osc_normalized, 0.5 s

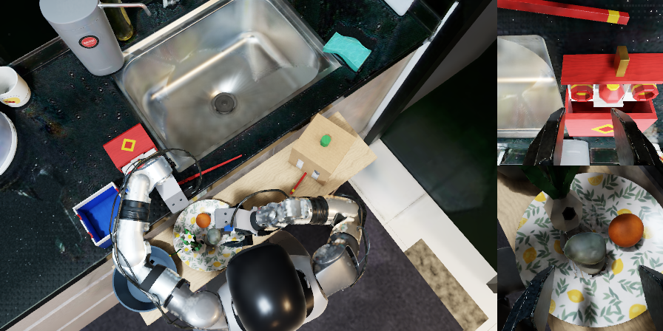R 189 47 -26, 17 72 -67, 97 -23 -1, 70. L 381 161 69, 41 11 -90, -25 97 0, 37. Camera 4 45 1070, 29 -10 -95, -33 -95 0

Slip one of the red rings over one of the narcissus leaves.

[0.277, -0.009, 0.222, 0.350, -0.038, 0.067, -0.80, 0.055, -0.027, -0.016, -0.004, -0.044, -0.004, 0.04]
